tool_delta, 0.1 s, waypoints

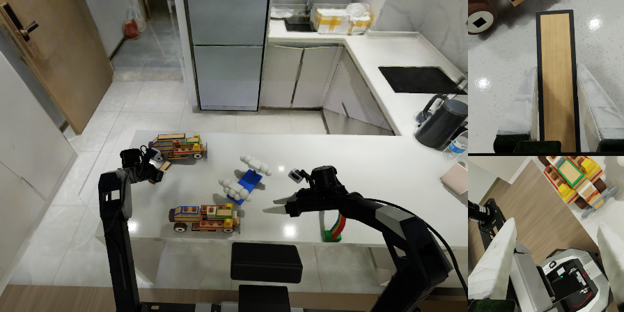R 127 714 384, -85 50 17, 47 56 68, 70. L -321 869 638, 32 71 63, 89 1 -46, 31. Camera 957, 0 77 64, 100 -1 0

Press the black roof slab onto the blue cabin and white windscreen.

R500500500500500499501 L506564459479501520469
